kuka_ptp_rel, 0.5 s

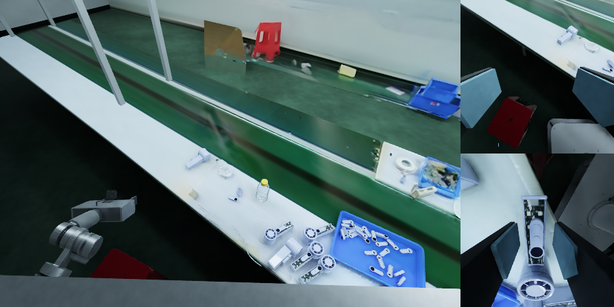R joints 81 -93 88 77 -3 -68 -20, 136 -447 58, -1 0 -100, -39 92 1, 38. L joints -79 -90 107 -108 19 54 -24, 468 404 260, 72 1 -70, 4 -100 2, 82. Torso joints 253. Base. Camera 71 -1 962, 67 2 -74, 3 -100 0

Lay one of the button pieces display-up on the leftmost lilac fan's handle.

R: PTP_REL {A1 -1.11, A2 0.00, A3 -0.29, A4 5.10, A5 0.00, A6 -3.98, A7 -0.01}
R: GRIP(38.3)
